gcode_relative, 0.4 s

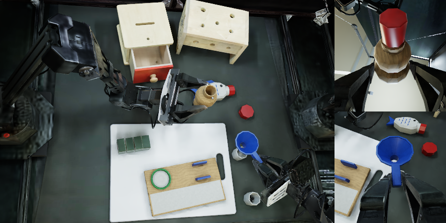R -138 -185 122, 76 41 -51, 47 -88 0, 14. L 7 -19 218, -21 -82 54, 97 -26 -1, 52. Camera -252 200 863, 32 -18 -93, -6 -98 17

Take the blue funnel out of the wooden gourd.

T1 G91 G1 X-6.3 Y-11.6 Z-19.1 A-0.2 B0.1 C-0.9 S0.0
T2 G91 G1 X0.0 Y0.0 Z0.0 A0.0 B0.0 C0.0 S39.5
